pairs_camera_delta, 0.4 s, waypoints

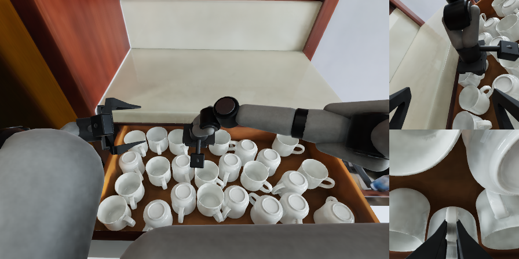R 14 53 693, 1 43 90, -100 -6 3, 9. L -145 -13 497, 87 -12 48, 14 99 -1, 86. Base. Camera 624, 1 -70 -72

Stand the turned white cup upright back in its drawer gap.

R: position x=+1 y=+12 z=+11 rotation rx=-1.4 ry=+0.7 rz=+0.4 grip=-9 | L: position x=+0 y=+0 z=+0 rotation rx=+0.0 ry=-0.1 rz=-0.1 grip=+2 | base forward=+0 left=+0 turn_left=+0.0
